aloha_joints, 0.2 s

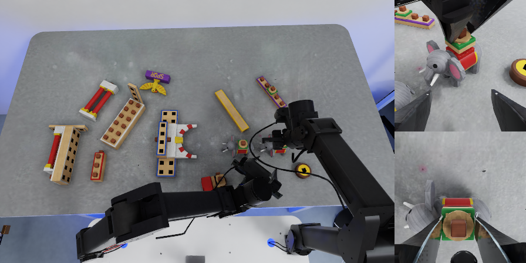R joints 4 82 58 -48 1 3, 304 -290 82, 27 0 -96, 0 -100 0, 30. L joints -73 127 79 19 -31 -16, 231 -229 67, 68 -59 -43, -65 -76 1, 61. Camera 5 -8 847, 41 0 -91, -1 -100 0
[-1.281, 2.214, 1.379, 0.330, -0.544, -0.271, 0.69, 0.076, 1.435, 1.004, -0.832, 0.024, 0.053, 0.34]

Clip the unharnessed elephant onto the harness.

[-1.281, 2.214, 1.379, 0.330, -0.544, -0.271, 0.70, 0.079, 1.449, 0.992, -0.827, 0.026, 0.055, 0.00]
